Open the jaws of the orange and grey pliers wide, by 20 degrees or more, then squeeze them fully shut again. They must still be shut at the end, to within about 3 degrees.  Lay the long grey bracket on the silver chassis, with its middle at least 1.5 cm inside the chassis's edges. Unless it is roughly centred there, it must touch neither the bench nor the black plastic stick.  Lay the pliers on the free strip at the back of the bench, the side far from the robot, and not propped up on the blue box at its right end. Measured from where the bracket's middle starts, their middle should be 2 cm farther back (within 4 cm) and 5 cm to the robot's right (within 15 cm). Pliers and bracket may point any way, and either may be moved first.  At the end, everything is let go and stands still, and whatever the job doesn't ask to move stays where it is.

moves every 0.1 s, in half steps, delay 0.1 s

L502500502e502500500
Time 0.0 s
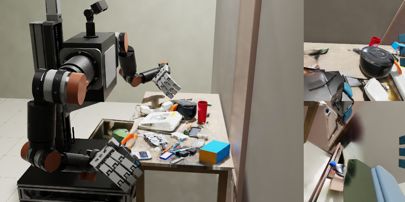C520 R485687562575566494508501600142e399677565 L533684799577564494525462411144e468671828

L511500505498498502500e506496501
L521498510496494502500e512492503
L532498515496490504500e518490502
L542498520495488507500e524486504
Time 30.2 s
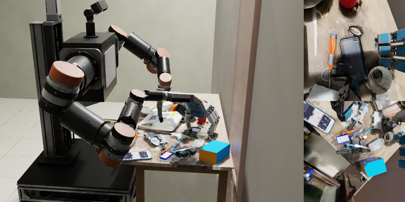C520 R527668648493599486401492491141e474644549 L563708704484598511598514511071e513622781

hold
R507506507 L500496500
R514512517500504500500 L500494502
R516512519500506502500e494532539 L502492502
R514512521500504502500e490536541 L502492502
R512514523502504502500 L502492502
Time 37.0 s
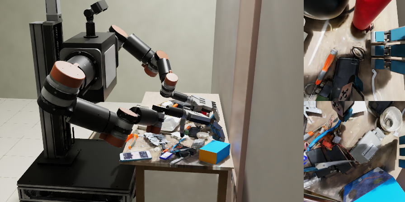C520 R555705675477597488405480523141e474646598 L572709718480598508588514546036e511625778

L502504498
R500504500 L502502498
R500504500 L502502496
R500504500 L502504496
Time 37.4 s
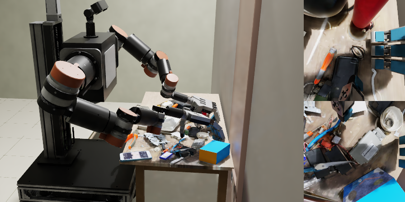C520 R555705675477597488405480523141e473646599 L573709717480598508588514546036e511626777

R500504502 L502504498
R500504502e506492501
R498504500e508492499 L500504500
R502504496 L500506500
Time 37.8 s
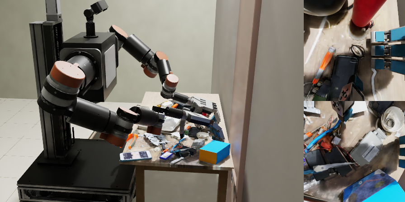C520 R554706676477597488405480523141e474646599 L573710717480598508588514546036e510626776

R500506500 L500504500
hold
hold
hold
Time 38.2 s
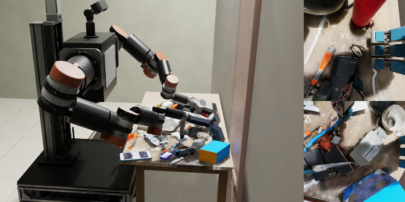C520 R554707676477597488405480523141e474646599 L573711717480598508588514546036e510627776

hold
hold
L500502500
hold
hold
hold
hold
hold
L500502500
hold
hold
hold
hold
hold
L500502500
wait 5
L500502498
L500500496
L499500494
hold
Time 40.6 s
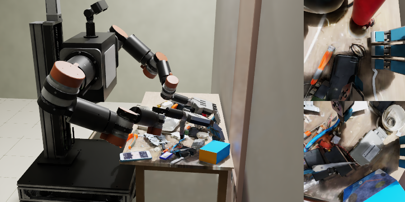C520 R554707676477597488405480523141e474646599 L573711716480598508588514546036e510627775

hold
hold
hold
hold
L500500498
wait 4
L502500498
hold
hold
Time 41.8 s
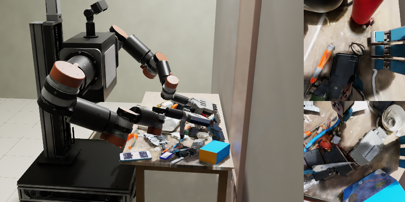C520 R554707676477597488405480523141e474646599 L573711716480598508588514546036e509627774

hold
hold
hold
L500500498
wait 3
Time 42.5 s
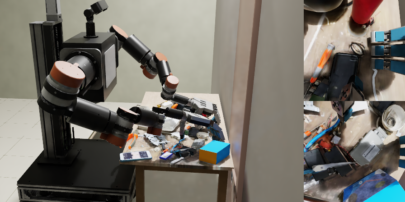C520 R554707676477597488405480523141e474646599 L573711716480598508588514546036e509627774

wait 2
R500498498
L500500502
R502498498 L498500504
hold
R498498498
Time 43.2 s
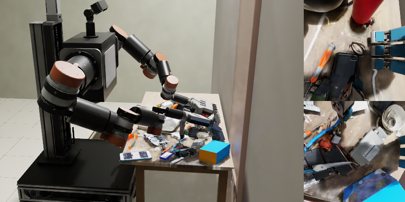C520 R554707676477597488405480522141e474646599 L573711715480598508588514546036e509627774

R496498498
R498500498
R498502498 L502500502
L502500500e499492492
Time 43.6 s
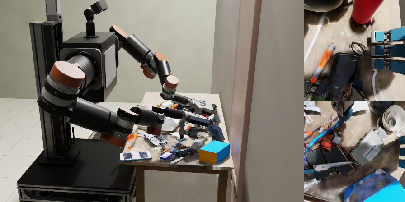C520 R554707675477597488405480522141e474646598 L573711716480598508588514546036e509627774

Le499494490
L500500498
hold
hold
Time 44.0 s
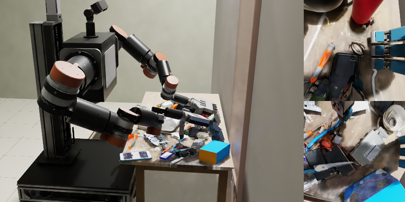C520 R554707675477597488405480522141e474646598 L573711716480598508588514546036e509626774

hold
hold
R500502500
hold
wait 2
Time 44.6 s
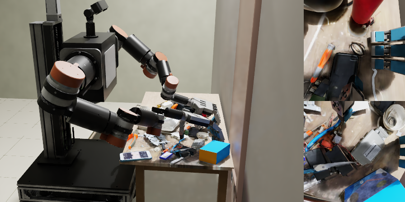C520 R554707675477597488405480523141e474646598 L573711715480598508588514546036e509626773

hold
hold
L500500498
L502500496
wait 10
L500500498
hold
hold
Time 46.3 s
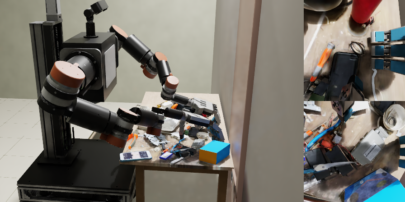C520 R554707675477597488405480523141e474646598 L573711715480598508588514546036e509626773

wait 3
R500500498
R502500496 L500498502
R502500496 L498498504
R502498496 L501498506
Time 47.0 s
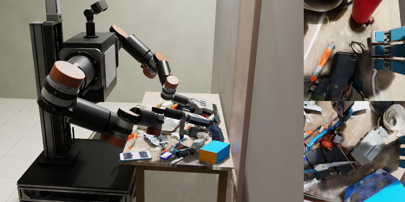C520 R554707675477597488405480522141e474646597 L573711715480598508588514546036e509626773

R502498496 L501498506
hold
hold
R498500498
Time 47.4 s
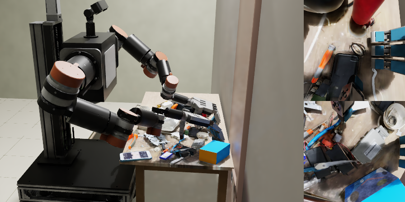C520 R554707674477597488405480522141e474646597 L573711716480598508588514546036e510626774

R496500496 L500500500
hold
hold
hold
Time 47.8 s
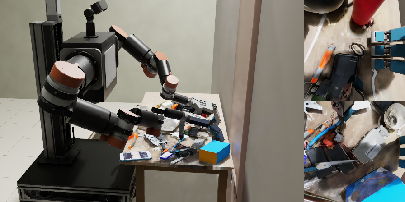C520 R554707674477597488405480523141e474646596 L573711716480598508588514546036e510626774

R498500502 L500500498
R498500504 L500500496
R498500504
R500502502 L500502498
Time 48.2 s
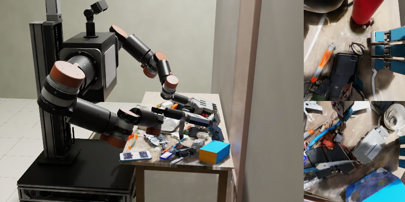C520 R553707674477597488405480523141e474646596 L573711716480598508588514546036e509626774

L500502496
hold
hold
hold
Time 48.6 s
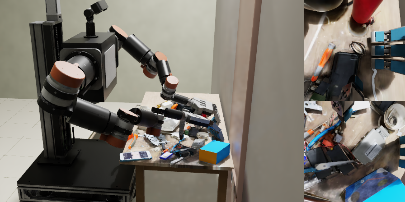C520 R553707674477597488405480523141e474646597 L573711715480598508588514546036e509626773

hold
hold
R500502500
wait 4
L500500498
L502500496
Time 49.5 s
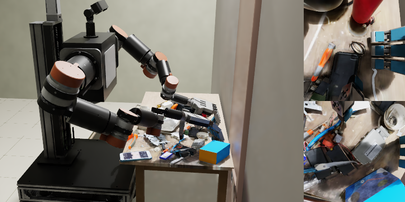C520 R554707675477597488405480523141e474646597 L573711715480598508588514546036e509626773

L500500498
hold
hold
hold
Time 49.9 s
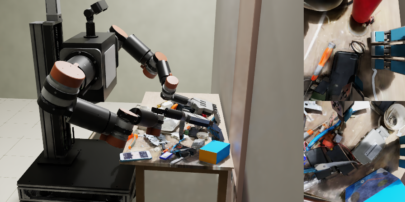C520 R554707675477597488405480523141e474646597 L573711715480598508588514546036e509626773

L502500498
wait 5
L500502500
hold
R500498500 L500498498
R500496500 L500496498498498500500
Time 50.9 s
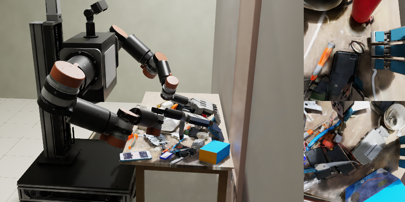C520 R553707675477597488405481523141e474646597 L573711715480598508588514546036e509626773

R500496502502500500500 L500494500
R500496502 L500494500
R502492500506502499500 L500490500496500498500
R504488502510504499500 L498484498492500499500
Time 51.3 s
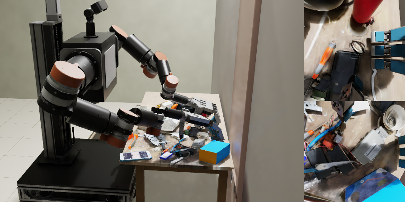C520 R553707675478597489405480522141e474646596 L573710714480598507587515547036e509626773

R504486502510504501500 L498482500492498499500
R504486502510504501500 L500484500494498499500
R502482500508502499500 L500480500494500499500
R496480498506502497500 L498474500494500497500
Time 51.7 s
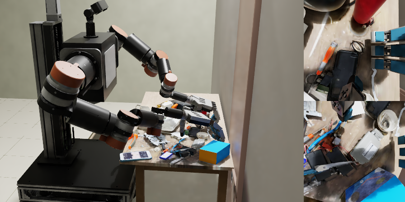C520 R554703675477597497405479524140e475647593 L572706714481598501587517547036e511624776

R494478501506502497500 L498474500494500497500
R494480501506502497500 L500474500494502497500
R496478500506502497500 L500472500496500496500
R494478501506502497500 L498474500496500496500
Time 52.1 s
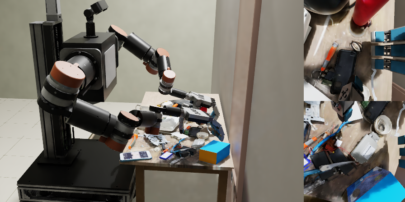C520 R553698675479598502405480524140e475648590 L571701714483598496587517546036e512621780

R486486497 L489482495
R476494496502502500500 L481490494498502500500
R473494494 L477494492e501510510
R473494494502502500500 L477494494500502498500e499514510
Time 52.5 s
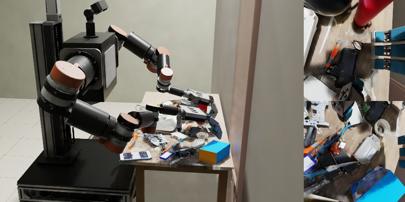C520 R550696674481598504405480525140e475649587 L568697713484599494588517544036e513620781

R486498497 L486498495
R484498497 L487498495
R478494496500502500500 L481494492498502500500
R473494494 L477494490
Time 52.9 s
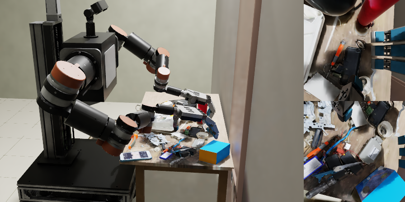C520 R545695673481598505406480526140e474651585 L565696712485599494588517544036e513621782

R473494494502502500500 L477494492
R486498497 L486496495
R484498497 L487496495500502498500e499512506
R476496496502502500500 L481494494e499514506
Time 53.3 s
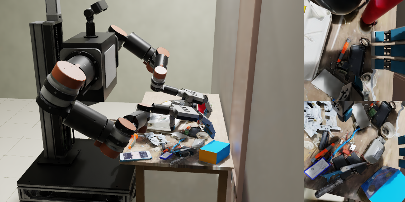C520 R541694672481598506406480527140e472653583 L560695711485599493589516543036e513621782

R473494494 L475496492498502500500
R473494494502502500500 L477494490
R486498497 L487496495
R485500493 L487498491500502500500
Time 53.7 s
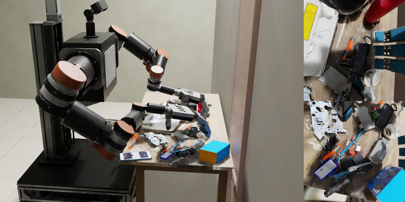C520 R536693671482598507406480529140e471655581 L556694710485599493589516542036e512623782

R479498488500502498500 L483498486
R477500486 L480498482500504498500
R477500486 L478498482e493516493
R481500490e501500488 L483500488e494518497
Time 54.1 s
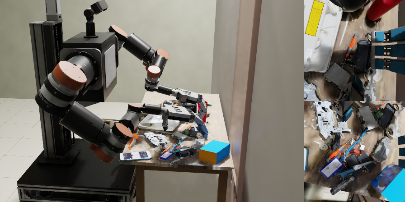C520 R532692669483598507406481530140e469657579 L552693707486599493590515540036e512624780

R481500490500502500500e501500490 L483500486
R479498486 L480498484500502500500
R477500486 L478498482
R477500486500502500500 L480498482500502500500
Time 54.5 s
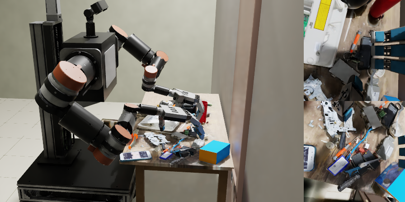C520 R527692666483598507407481530140e468658576 L548693704486599493591515539036e511626778

R481500490 L485500485
R481500490 L483500488500502498500
R479498486502502500500 L480498484e493516495
R477500486 L478498482500504500500e491518493
